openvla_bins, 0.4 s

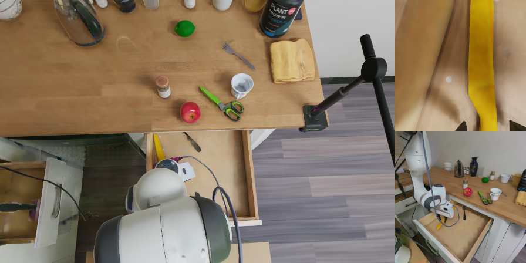R -115 224 1071, -8 32 95, 94 -30 18, 45. Camera 1456, 2 -30 -95

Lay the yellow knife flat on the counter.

128 130 133 128 128 128 141
